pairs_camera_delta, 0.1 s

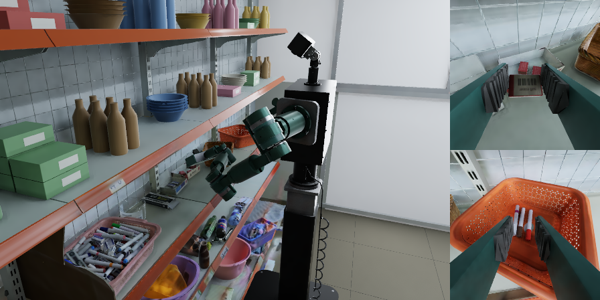R 160 -164 2331, -72 41 56, 48 -29 83, 28. L -177 68 1777, -53 26 80, 77 -24 59, 38. Camera 779, 0 -94 -34

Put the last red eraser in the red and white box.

R: position x=+0 y=+0 z=+0 rotation rx=-0.1 ry=+0.0 rz=+0.0 grip=+1 | L: position x=-7 y=-2 z=+12 rotation rx=+0.8 ry=+1.6 rz=+1.2 grip=-38
